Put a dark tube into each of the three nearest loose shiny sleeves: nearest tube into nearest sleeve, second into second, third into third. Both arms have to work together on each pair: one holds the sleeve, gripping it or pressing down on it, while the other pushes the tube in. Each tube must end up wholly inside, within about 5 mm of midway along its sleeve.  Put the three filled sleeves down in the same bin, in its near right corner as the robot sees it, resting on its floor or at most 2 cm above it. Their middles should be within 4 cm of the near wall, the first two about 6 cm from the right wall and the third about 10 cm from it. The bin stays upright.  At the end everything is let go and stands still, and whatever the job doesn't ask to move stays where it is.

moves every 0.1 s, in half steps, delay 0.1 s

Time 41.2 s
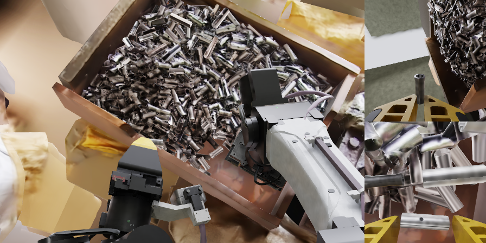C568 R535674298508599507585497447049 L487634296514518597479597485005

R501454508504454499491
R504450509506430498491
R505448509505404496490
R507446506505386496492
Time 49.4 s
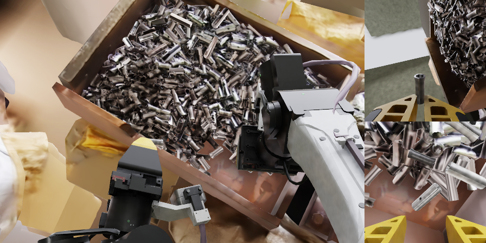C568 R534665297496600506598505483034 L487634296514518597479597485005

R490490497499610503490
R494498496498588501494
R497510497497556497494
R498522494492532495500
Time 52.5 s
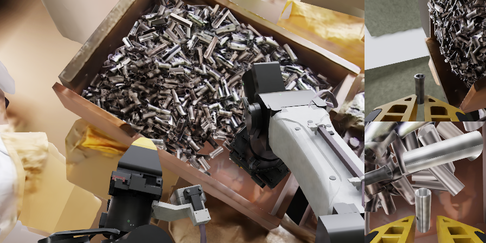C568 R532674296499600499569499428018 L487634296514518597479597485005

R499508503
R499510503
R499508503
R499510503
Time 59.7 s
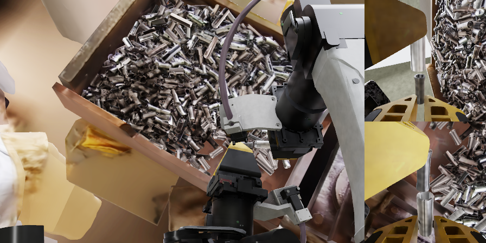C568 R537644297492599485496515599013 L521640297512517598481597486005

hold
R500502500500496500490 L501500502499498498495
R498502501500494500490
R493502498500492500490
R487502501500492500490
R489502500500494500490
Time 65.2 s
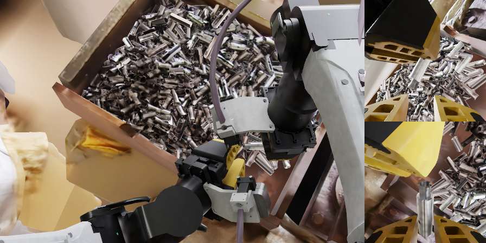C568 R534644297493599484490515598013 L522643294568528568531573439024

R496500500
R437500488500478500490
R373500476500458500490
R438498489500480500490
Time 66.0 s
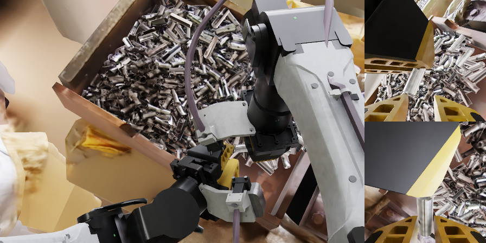C568 R529644297497599485484514598013 L520645295566529569531573440024

R541496501500516504490 L509494501
R535496502499512503490 L503500501528510528500
R522496500498506501490 L501502502556520556500
R513496499 L499504503574528577500
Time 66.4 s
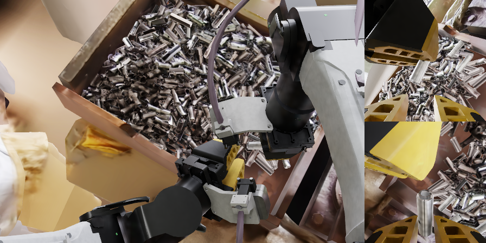C568 R534644297493599485491514599013 L522643294568528568526578443024

R511496500 L499504503583530584500
R509498501 L498504501560522563500
R509496501 L499504503538512539500
R510498503 L499504503519506521500
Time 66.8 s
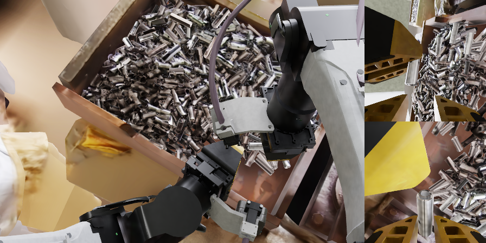C568 R534644297493599484491515598013 L522643294568528568490595471024

R508498503 L499504503509502512500
R504498505 L498504501505500507500
R500498504 L499504503
R500498504 L499504503
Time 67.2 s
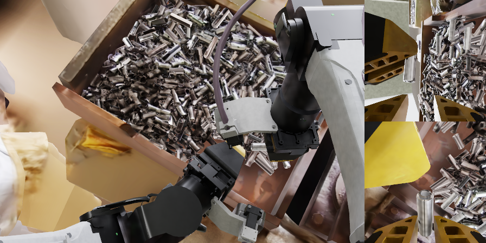C568 R535644297493598484492515598013 L522643294568528568483596477024

L499504503
hold
hold
hold
hold
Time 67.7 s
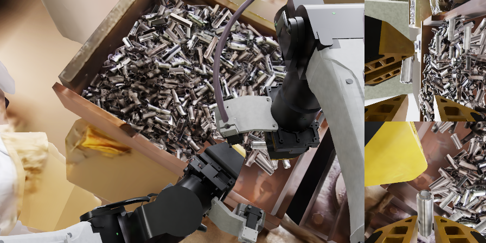C568 R535644297493599485492515599013 L522644294568528568482596478024

hold
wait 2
L454494513497498499500
L411490525496498501500
R507504485 L373488531494500502495
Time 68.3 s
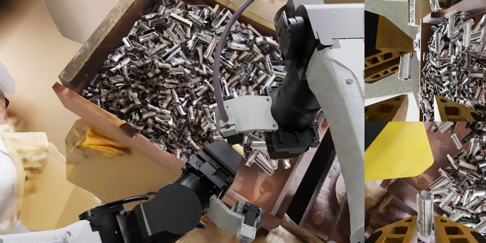C568 R535643297493599485492515599013 L519644296566529569482596477024

R513506467502500499490 L373488525493506503495
R526510439508496499490 L396498518488510507500
R533502419517492500490 L419504512483512511500
R537494407523490498490 L457510510472514515500
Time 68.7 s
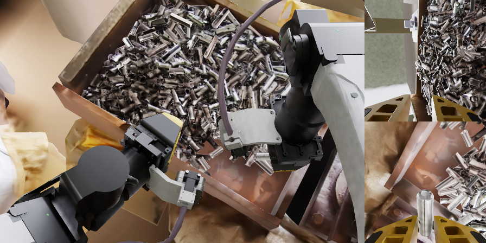C568 R537646292492599486491514599013 L497641305560535572481593470019

R538496402523488498490 L484506515466512517500
R538506402520486497490 L520488524461510517500
R541512405518486495490 L536490531456506519500
R533512419511488496490 L543500533451502523500
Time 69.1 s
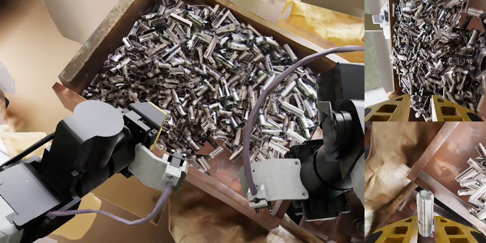C568 R544646277492600498488501599013 L492644309553560560466580450019

R527510430507490497490 L542504537449498524500
R516510458503492497490 L543504539448494522500
R508510476501494497490 L541504540448492522500
R503510486 L545506534448492522500
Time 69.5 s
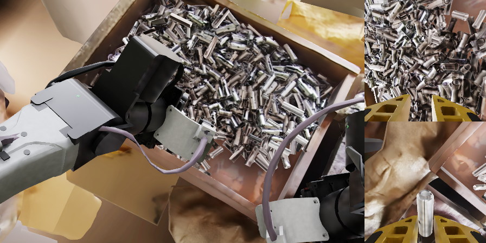C568 R547646268493600503484496599013 L498646315536585538453551428019

R503512486 L549508533450492521500
R503510486 L573516513457492516500
R502510489 L597524491464492512500
R503506490 L619538465471494509500
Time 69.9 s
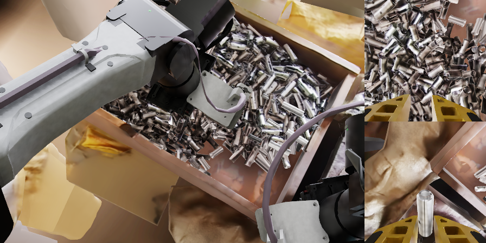C568 R547647267493600502483497598013 L506648321519597515451522416019

R502502495 L636548446476494505500
R503502497 L612562446484494502500
L585572455487494501500
L548570473488494502500
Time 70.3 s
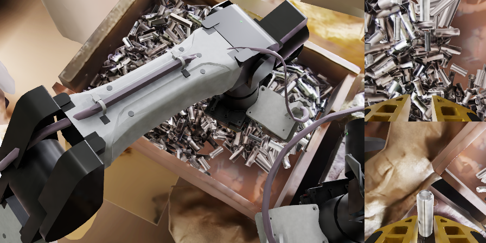C568 R547647266493600502483496598013 L526657315514599506450512414019

L527564486488494502500
L511542489490496502500
L508520488493498498500
L508506488
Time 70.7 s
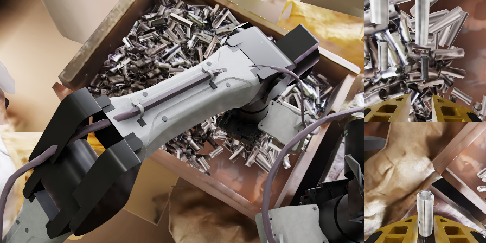C568 R548647266494600502483497598013 L530666314511599503452508413019

L508504486
L505504485493500498500
L505504485493500498500
L503504486
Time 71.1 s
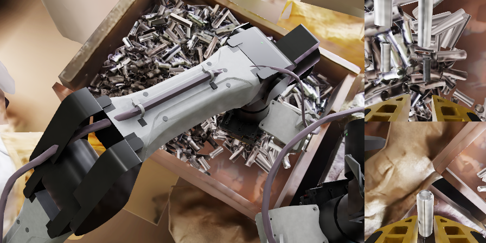C568 R548647266494600502483497598013 L530666314512599503452509413019

L502504489
L501504491
L500504494
L499504496
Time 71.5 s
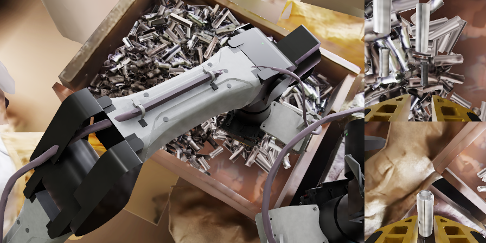C568 R548647266494600502483497598013 L531666312513599501452508412019

L497504499
L497504499
L497504499
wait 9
L498512501499502503500
L500520500
L501524502499504503500
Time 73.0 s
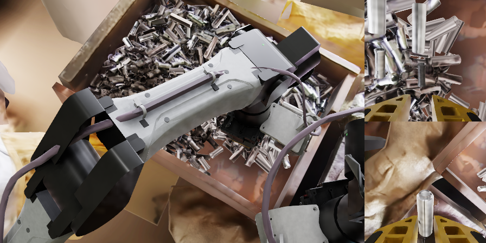C568 R548647266494600502483497598013 L531667312512599500452506412019

L503520501
L505516502
L505514502500504500500
L505514502
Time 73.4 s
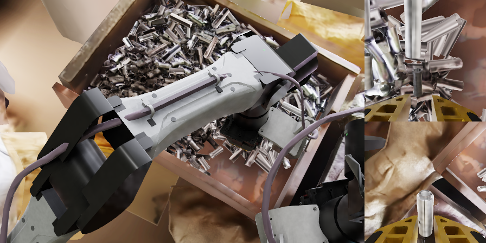C568 R548647266494600502483497598013 L531671312511599499452504412019

L506516504
L508508505
L507506508
L507506508
L507506506
L507506506
L507506508
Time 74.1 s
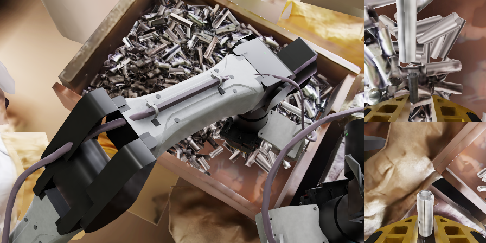C568 R548647266494600502483497598013 L530673311510600498452503413019

L506506504
L504506505
L504506505
L503506503
L503504503500502500481
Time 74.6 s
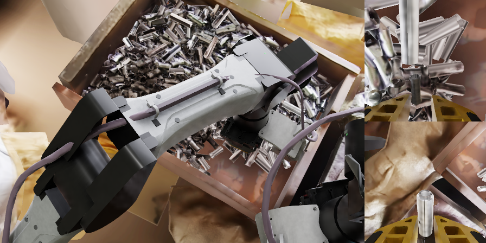C568 R548647266494600502483497598013 L531673311510599499451504413019

L503506503500502500481
L503506507502500499495
L501506508
L500506506
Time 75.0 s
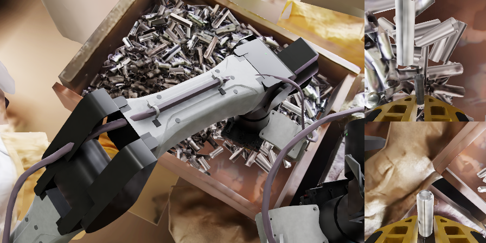C568 R548647266494600502483497598013 L531673311511599498451504413005

L498506505
L498506505
L498506505
L498506505
L498506505
L498506505
L498506505
L498506505
L498506505
L498506505
L506486510503500497496
L512468515506500493496
L482444513509498496496
L450420510511496500496
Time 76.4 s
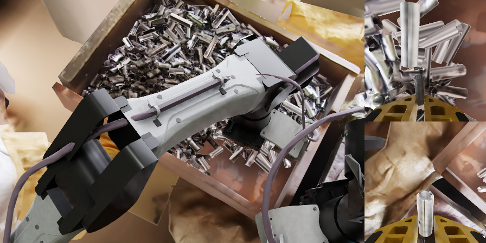C568 R548647266494600502483497598013 L532673312511599499450505413005

L399396517529494497496
L363372533548490492496
L353358541561486487496
L358364537569484489496
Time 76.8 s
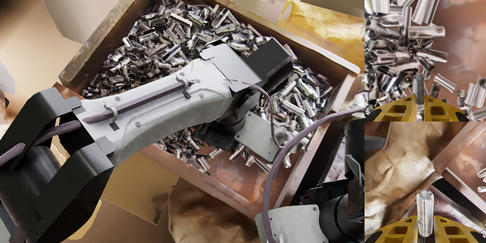C568 R548647266494600502483497598013 L518665312512599510452515413005

R498498516496502501490 L382390511570482493496
R496496529494506502490 L398412490571480494496
R492492557490508502490 L418420476573478496496
R487486578488510502490 L436422462577476494496
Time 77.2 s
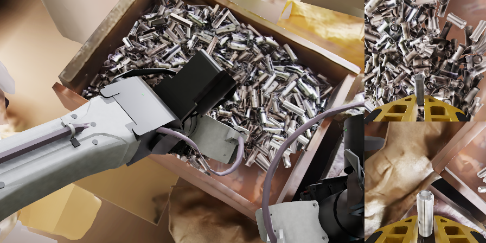C568 R548648268493600500484499599013 L502652312519587545460548422005

R483486590487510505490 L444422459578472492496
R479488591487512505490 L436422462579468489496
R477488592487512505490 L436422467579464487496
R474488594487512505490 L434420467580464485496
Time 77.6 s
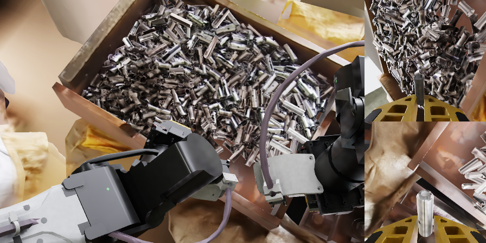C568 R548646281492599492489507599013 L498645303521563575466576445005

R471490586490512506490 L458428473572464486496
R467492577491510505490 L477438479564466488496
R461494554493508505490 L521458492550470491496
R455498539495506504490 L549482499538474498496
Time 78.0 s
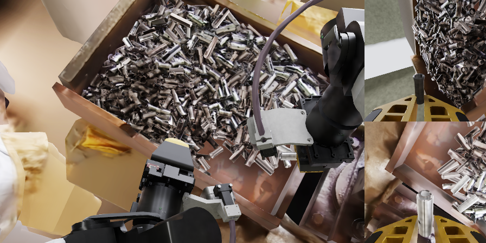C568 R545644294490599486494513599013 L499638297518532593478593472005

R450500521497504503490 L572490504528478500496
R449500511 L592474506523484493496
R460500507 L578468507517486489496
R472500506 L560468505514488491496
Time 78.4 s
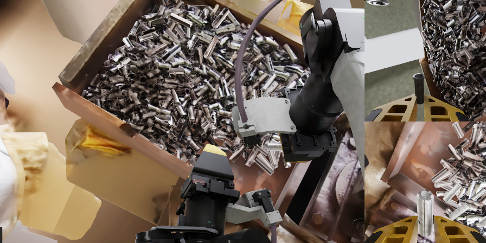C568 R540644296490598485495514599013 L513643297512521597476595482005

R481500507 L529464504509490490496
R483502506 L511462502506492489496
R486502508 L499462503506492489496
R491502505 L499462503506492489496
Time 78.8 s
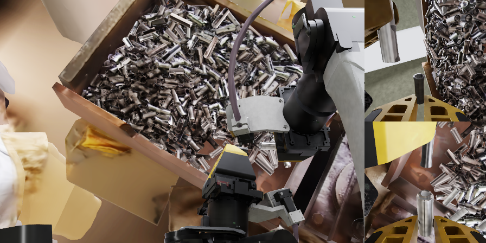C568 R538644297489598485496514599013 L519644297510520598475595484005

R497502503 L499462503506492489496
L501464502506492489496
L498468501505494490496
L498476501503496492496
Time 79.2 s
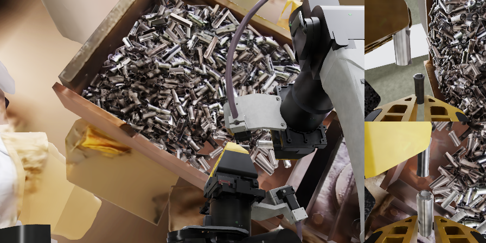C568 R537644297489598485496515599013 L519642297509518598477596485005

L498482501502498493496
L500482500502500493496
L500484500
L500490500
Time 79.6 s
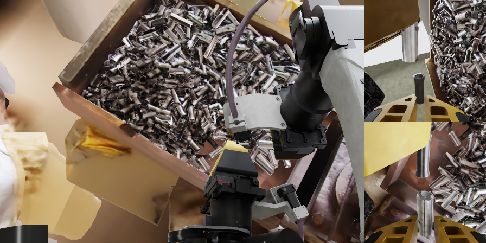C568 R537644297489598485496515599013 L519640297508516598479597485005

hold
hold
hold
L500504500
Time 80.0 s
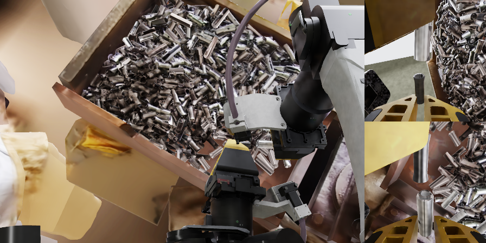C568 R537644297489598485496515599013 L519639297508516598482597486005

L498504501
L497504499
L497504499
L497504499
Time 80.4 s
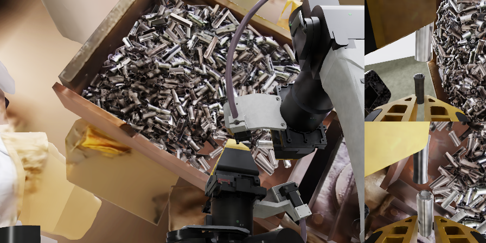C568 R537644297489598485496515599013 L519639297508516598482597486005

L497504499
L497504499
L497504499
L497504499
L500504500
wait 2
L504504500
L510506503
L514506503
L517508504
L517508504
L517508504
L517508504
L517508504
